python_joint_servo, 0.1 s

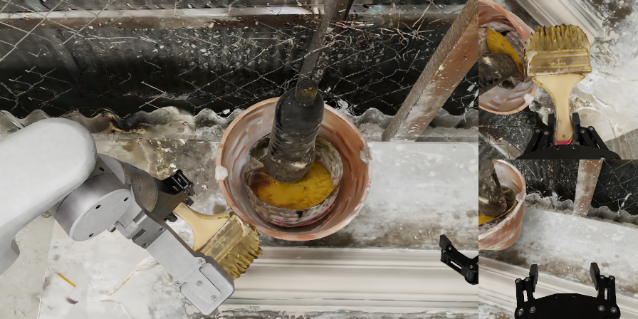R joints -5 14 23 -118 -15 56 52, 462 -326 199, 79 20 -58, 26 -97 1, 71. L joints -97 34 101 -88 -7 4 -65, 496 81 241, 22 -22 -95, -64 70 -30, 24. Camera 298 -3 856, 40 0 -92, 0 -100 0
right.servo_j([-0.082, 0.246, 0.409, -2.056, -0.254, 0.969, 0.909])
right.gripper.move(0.071)
left.servo_j([-1.695, 0.592, 1.767, -1.528, -0.117, 0.076, -1.131])
left.gripper.move(0.024)

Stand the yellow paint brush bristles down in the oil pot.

left.servo_j([-1.776, 0.479, 1.790, -1.477, -0.076, 0.026, -1.133])
left.gripper.move(0.000)
